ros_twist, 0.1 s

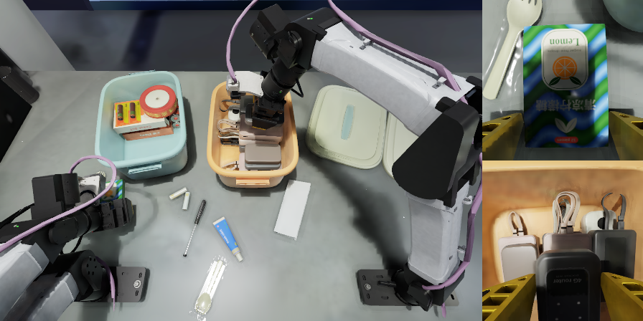R 382 -12 161, 13 34 -93, 99 -4 13, 60. L 166 373 14, 44 10 -89, 21 -98 0, 82. Camera -8 23 608, 49 1 -87, 1 -100 0

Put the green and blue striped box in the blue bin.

right_twist: {linear: {x: 0.000, y: 0.000, z: -0.018}, angular: {x: -0.01, y: 0.02, z: 0.00}}
right_gripper: {position: 0.020}
left_twist: {linear: {x: 0.000, y: 0.000, z: 0.000}, angular: {x: -0.02, y: -0.03, z: 0.00}}
left_gripper: {position: 0.081}
